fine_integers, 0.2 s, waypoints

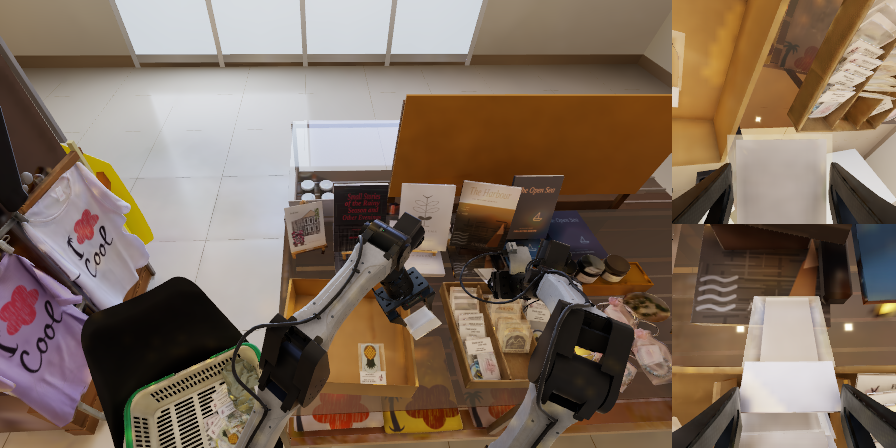R 447 -422 72, 57 1 -82, 1 -100 -1, 59. L 313 -142 179, -18 -46 -87, 37 -85 37, 60. Camera -51 53 876, 67 -4 -74, -4 -100 2
44746,-42157,7203,-29861,-147,-9412,5930,31257,-14230,17933,26380,4518,-3679,6024

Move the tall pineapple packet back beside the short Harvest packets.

43108,-42051,10958,-30056,-30,-8738,5248,31251,-14235,17943,26376,4516,-3683,5369
